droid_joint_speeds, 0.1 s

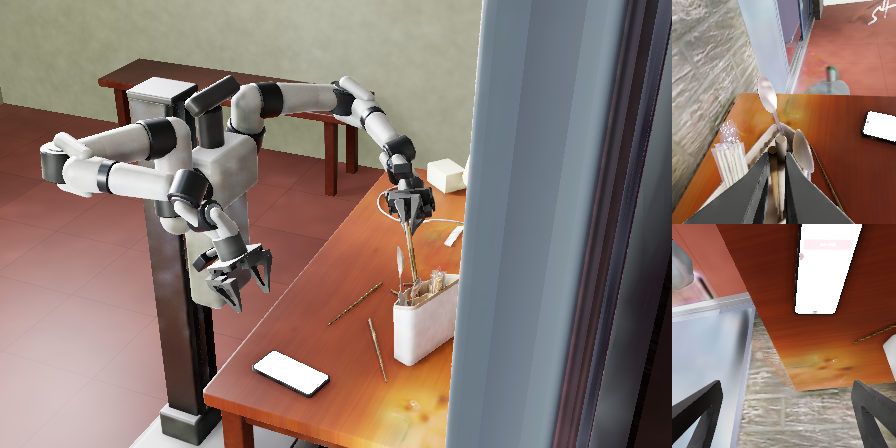R joints -104 107 -87 -124 -51 -57 -37, 319 -334 208, 42 -7 -91, 18 98 0, 80. L joints -73 50 -64 -106 62 6 -28, 539 -44 263, 31 -89 -33, -95 -26 -19, 10. Torso joints 480. Base. Camera 1044 -1508 1133, -37 79 -49, 91 42 0

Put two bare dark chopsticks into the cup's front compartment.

[0.00, 0.00, 0.00, 0.00, 0.00, 0.00, 0.00, 0.11, 0.17, -0.04, -0.07, 0.03, -0.15, -0.13, 0.06, 1.00, 0.000, 0.000, 0.000, 0.00]
